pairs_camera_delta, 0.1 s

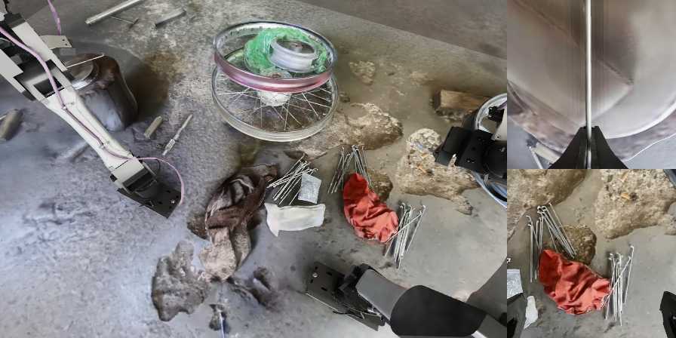R 408 -14 455, 21 2 98, 90 40 -20, 90. L -605 -294 715, -6 34 94, 58 77 -25, 2. Camera 714, 0 -44 -90

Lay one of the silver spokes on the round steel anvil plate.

R: position x=+0 y=+0 z=+0 | L: position x=+0 y=+2 z=+12 rotation rx=+2.4 ry=+1.2 rz=+0.0 grip=-2
